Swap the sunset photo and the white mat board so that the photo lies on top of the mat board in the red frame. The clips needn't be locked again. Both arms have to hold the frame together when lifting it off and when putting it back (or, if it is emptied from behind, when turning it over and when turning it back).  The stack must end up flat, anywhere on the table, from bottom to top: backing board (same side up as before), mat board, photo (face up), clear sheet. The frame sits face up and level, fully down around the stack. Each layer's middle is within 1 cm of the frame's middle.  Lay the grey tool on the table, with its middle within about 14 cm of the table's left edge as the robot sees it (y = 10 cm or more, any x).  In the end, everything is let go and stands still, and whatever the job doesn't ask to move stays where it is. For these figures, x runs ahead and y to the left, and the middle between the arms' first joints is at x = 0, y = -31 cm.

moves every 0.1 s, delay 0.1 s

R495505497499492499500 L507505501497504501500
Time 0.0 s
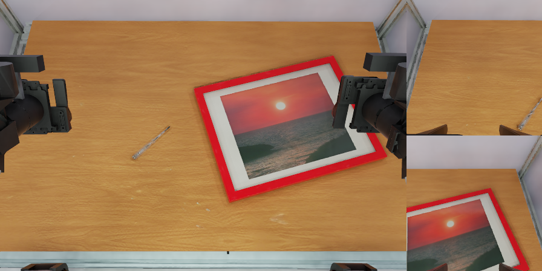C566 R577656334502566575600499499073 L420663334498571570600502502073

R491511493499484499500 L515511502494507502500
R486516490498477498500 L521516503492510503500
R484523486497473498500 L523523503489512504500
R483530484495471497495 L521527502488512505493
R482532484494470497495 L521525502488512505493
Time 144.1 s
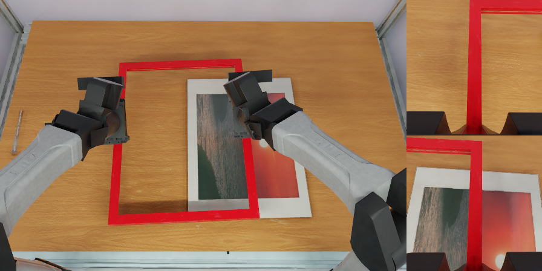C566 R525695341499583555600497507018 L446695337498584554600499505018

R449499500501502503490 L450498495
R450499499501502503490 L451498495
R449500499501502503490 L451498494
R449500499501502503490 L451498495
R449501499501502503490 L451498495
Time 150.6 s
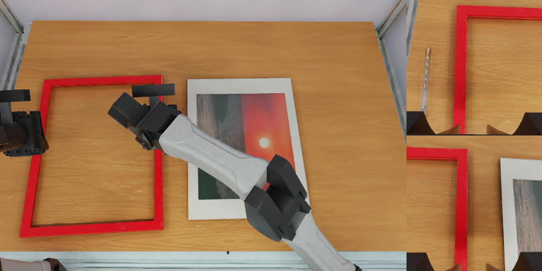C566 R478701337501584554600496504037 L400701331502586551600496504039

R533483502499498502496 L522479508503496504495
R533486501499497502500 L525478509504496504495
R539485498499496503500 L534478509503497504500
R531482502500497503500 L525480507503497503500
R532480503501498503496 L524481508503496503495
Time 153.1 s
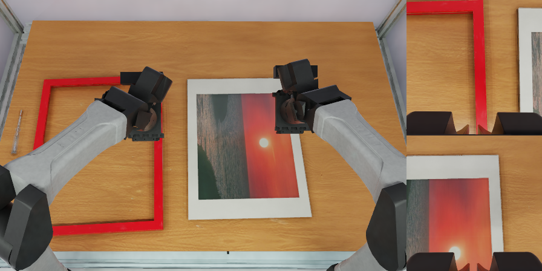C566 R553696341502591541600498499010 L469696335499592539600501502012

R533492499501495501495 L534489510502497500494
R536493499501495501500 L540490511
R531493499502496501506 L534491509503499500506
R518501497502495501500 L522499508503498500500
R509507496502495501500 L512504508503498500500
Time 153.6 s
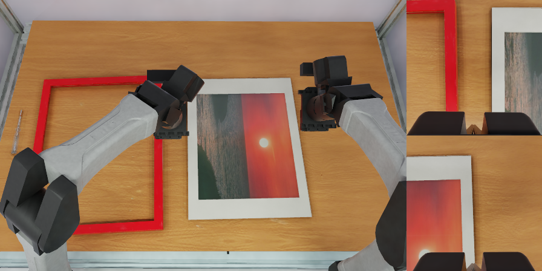C566 R567696342502592539600498499000 L482697336498593538600501502000

R505510497502496501500 L508507508503498500500
R506509498502497501500 L509507507503499500500
R506508499502498501500 L507507504
R505508498 L505508502
R504508498 L504508501
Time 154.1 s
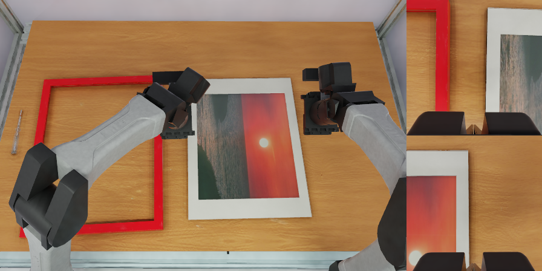C566 R569701342500592540600499501000 L485700338499592539600499504000

R504509498 L503509500
R504510498 L502510499
R505510497 L502509499
R503509496 L501506499
R503507497 L500503500
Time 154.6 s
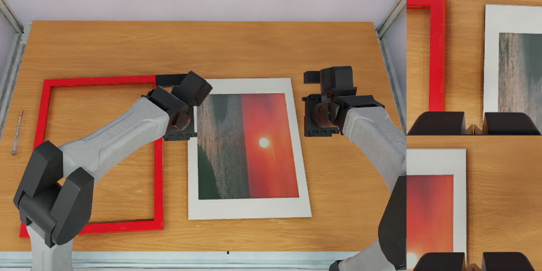C566 R570703342500591541600500502000 L486703338499592539600499504000

R502505498
R502505498
R501505498
R501505498
R501504498
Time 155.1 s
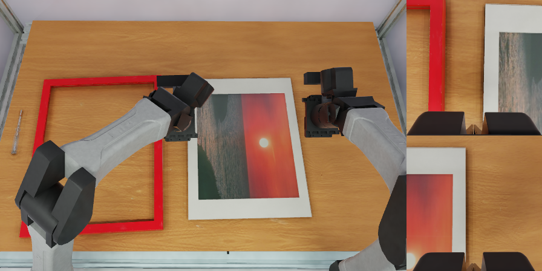C566 R570703341499591541600500502000 L487704338498592540600500504000

R501502499
hold
hold
hold
hold
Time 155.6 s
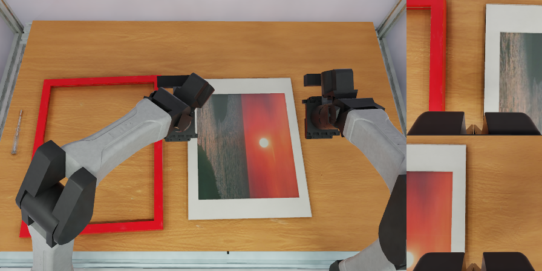C566 R570704341499591541600500503000 L486704339497592540600501504000

R500506500 L501507500
R500511500 L502512500
R500514499 L501515498
R500511498 L500511497
R500508499 L501507498
R500507500 L502505500
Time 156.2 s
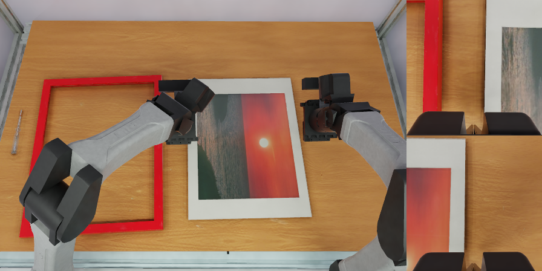C566 R570708341499591541600500503000 L487708338497592540600501504000

R500508500 L502507500
R500509499 L501509499
R500509499 L500510499
R499507500 L500507499
R499504499 L500503499
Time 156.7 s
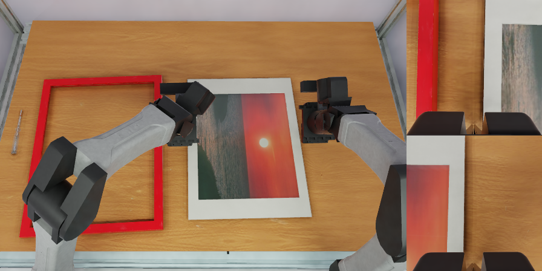C566 R570712341499591541600500503000 L487711338498592540600501504000

R500501500
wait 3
R493499500 L507499501
R487499500 L513499501
R482500500 L519498502
R478500500 L522494505
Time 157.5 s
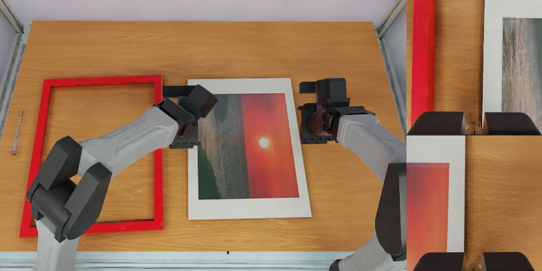C566 R569712341498591541600500503000 L488713337496592539600502504001

R483499500 L519495505501500498496
R488499501 L516494505501499497500
R488493501 L515489504501499495500
R488488501 L515484504501500494500
R487473501 L515469505501500494500
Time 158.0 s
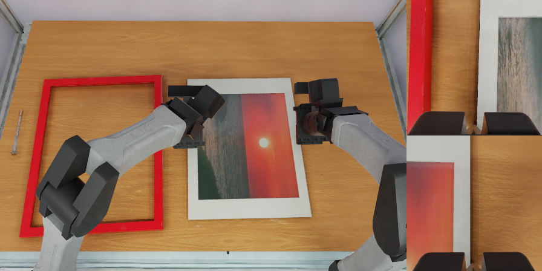C566 R568713340501592540600497502000 L489713338492592539600506505000

R487457505502499502500 L516454505501501494500
R479450512506499503500 L508452506502501494500
R471448516509499503500 L499455506503501493500
R463456514510500503500 L485463502503501494500
R461465510508501502500 L478463502503501493500
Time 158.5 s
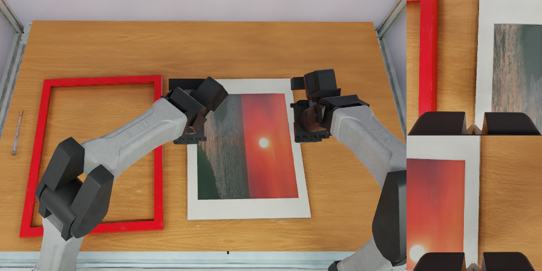C566 R563705338500594535600498505000 L490705337492592537600507505000

R457473507507502502500 L464469501503501494500
R455477507507503501500 L457478502502501495500
R454481507506503501500 L454484499501502497500
R454486506505504501500 L456486498501502497500
R454491506504504500500 L457485498502503496500
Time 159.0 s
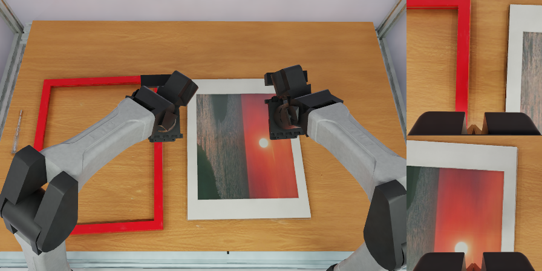C566 R546700338497592538600500508000 L475701337493592538600505507000

R454493504503504500500 L457485498502503496500
R453492504503504500500 L457485498502503496500
R453490505504504500500 L457486498502504496500
R452490506504504501500 L457487497502504496500
R452491505504504501500 L457487497502504497500
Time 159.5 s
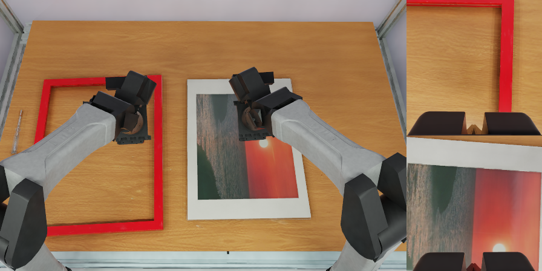C566 R528701337498593538600499508000 L456702335493592537600504509000

R452492504504504501500 L458487497503504497500
R451492503504504501500 L459488498503504497500
R451491503504504501500 L458488498503505497500
R450491503505504501500 L458489498503505497500
R450491503505503502500 L458489498503505497500
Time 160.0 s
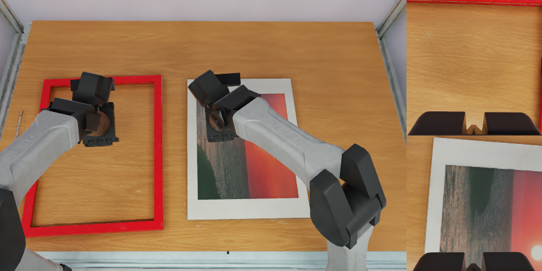C566 R510701337499593537600498508000 L438702334494593537599503510000

R450492503504503502500 L458489498504505497500
R451492502504503501500 L459489498504505497500
R450493502504503502500 L459489497504505498500
R450496501504503502500 L459491498504505498500
R451497501504503502500 L460493499504505498500
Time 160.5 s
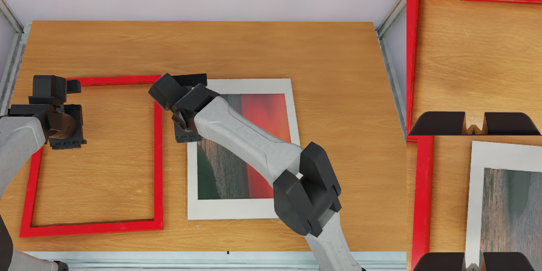C566 R491702337499593538600497508000 L420703332494593536599502511000

R456499501504503502500 L464494499504506498500
R466504501504503502500 L475501499504506498500
R476508501504502502500 L485507499504506498500
R484509500504502501500 L492511498502505498500
R487505501504502501500 L494508498501504498500
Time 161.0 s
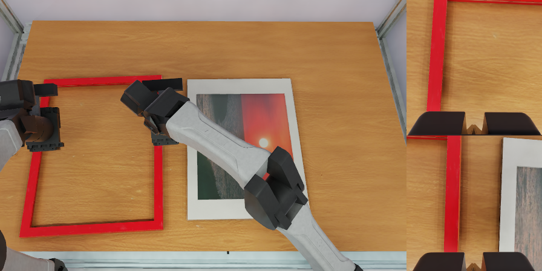C566 R479706336499592538600498507000 L408705332496592539600501509000

R489504500503502501500 L496508499501503498500
R490505499503501501500 L497508499
R491505500503501501500 L498508499
R497503498 L495505498
R503504496 L492501499
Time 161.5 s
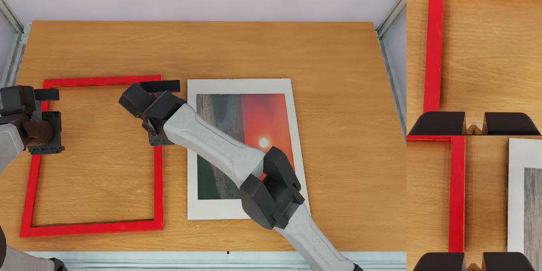C566 R477709338498591540600499506000 L407709332497592539600501507000

R506501496 L490498499
R504493498 L491498500
R501486500503501502500 L493498501
R499485500503501502500 L496497501
R499485500503501502500 L497497502
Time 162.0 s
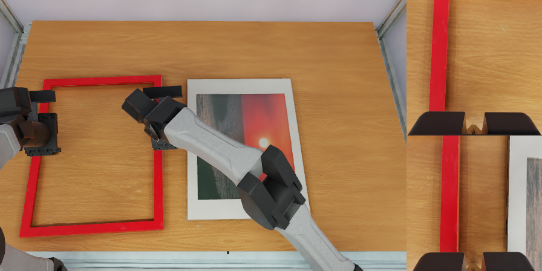C566 R479713336500592539600497506000 L405710331497592538600500507000

R499485500503500501500 L497496502
R499485499503500501500 L497496502
R499485501503501502500 L497496502
R499486502503501502500 L498496502
R497488502 L499496502
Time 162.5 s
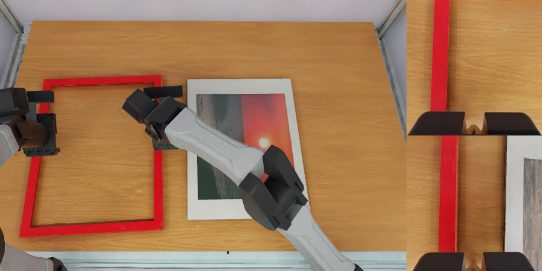C566 R479712336500592540600497506000 L404710331498592539600499507000

R498493501 L500497502
R498499500 L499497502
R498501499 L499497502
R498501499 L499497502
R498501499 L499497502
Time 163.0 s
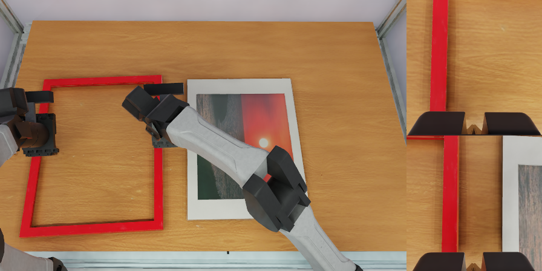C566 R479709337499591541600498505000 L404710331499592539600498506000

L499497502
L499497502
L499497502
L499497502
L499497502
L500497502
L500498501
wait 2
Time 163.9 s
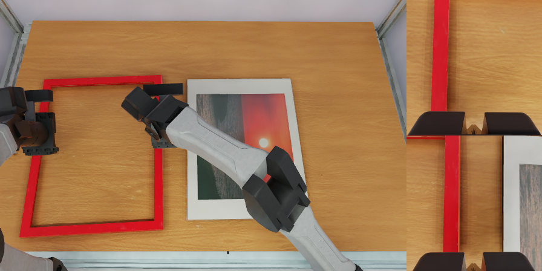C566 R479709337499591542600499505000 L404709332499592540600499506000

hold
R501478500 L500478500
R502456500 L501458500
R511452505 L511453506503500501500
R520464509503500505500 L521460512506500501500
R534481505 L528475507503499499500
R546490504498500501500 L537490503
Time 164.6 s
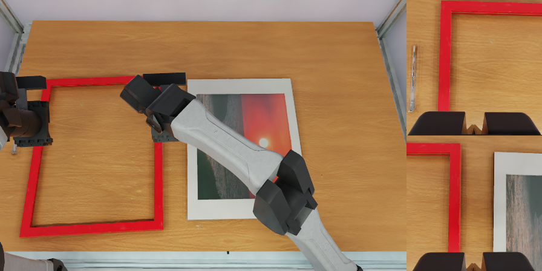C566 R482696336498590543600500505000 L407695332500592540600498505000

R550494506 L539496503499498498500
R552497503497499502500 L541498504
R536498501497498501500 L528498503
R535499500497497501500 L527499503500497499500
R537500500498497502500 L530499503501497499500
